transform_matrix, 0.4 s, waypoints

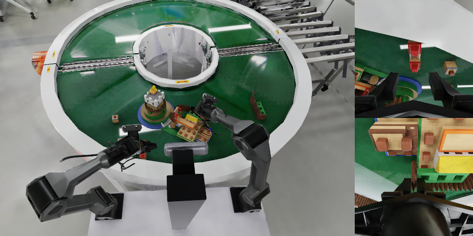R 399 -167 75, 39 -25 -89, 52 85 -1, 10. L 210 166 123, 41 -1 -91, -4 100 -3, 51. Camera -181 28 920, 57 -4 -82, -5 -100 1
right matrix: -0.756 0.524 0.391 0.399 0.462 0.851 -0.249 -0.167 -0.463 -0.008 -0.886 0.075; gripper: 0.010
left matrix: -0.913 -0.040 0.407 0.210 -0.048 0.999 -0.011 0.166 -0.406 -0.030 -0.913 0.123; gripper: 0.051

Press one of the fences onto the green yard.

right matrix: -0.757 0.525 0.389 0.398 0.461 0.851 -0.250 -0.166 -0.462 -0.010 -0.887 0.072; gripper: 0.000
